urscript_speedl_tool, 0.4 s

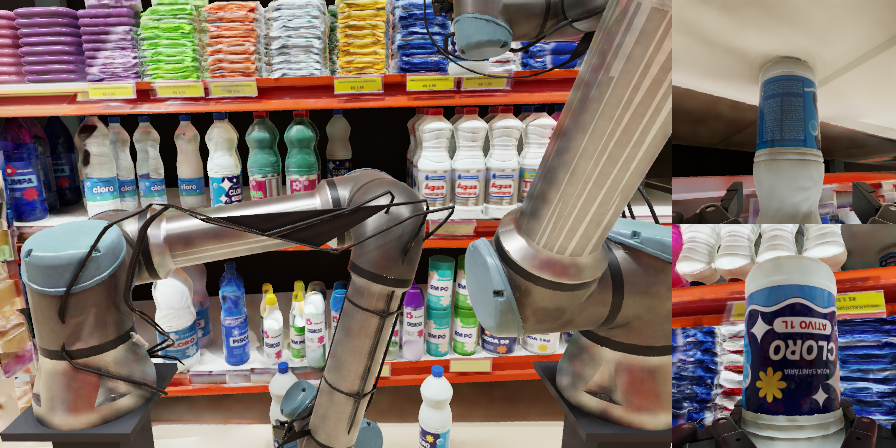R 265 -167 986, 23 19 96, -97 0 23, 72. L -117 712 977, -51 38 77, -84 0 -55, 87. Camera 861, -1 24 97, 100 3 0

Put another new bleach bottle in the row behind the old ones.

speedl(in_tool([0.000, 0.000, 0.000, 0.00, 0.00, 0.00]), a=5) # right
rq_move(159) # right
speedl(in_tool([0.007, -0.004, 0.113, 0.00, -0.17, 0.00]), a=5) # left
rq_move(12) # left
